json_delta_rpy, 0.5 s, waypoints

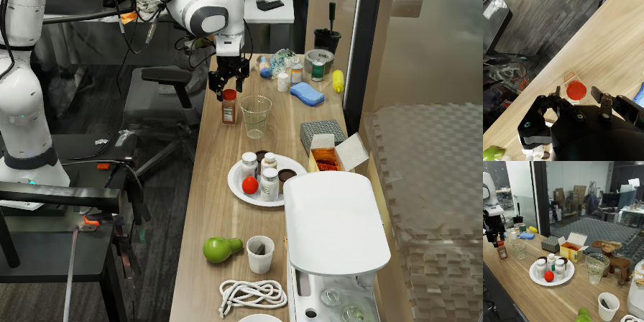R 497 324 98, 0 0 -100, 70 71 0, 70. Camera 582 -1122 973, -3 79 -61, 100 4 0

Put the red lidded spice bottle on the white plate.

{"arm": {"position": {"x": -1.2, "y": -0.5, "z": -0.8}, "rotation": {"roll": 0.2, "pitch": -0.1, "yaw": 0.0}, "grip": 0.80}}
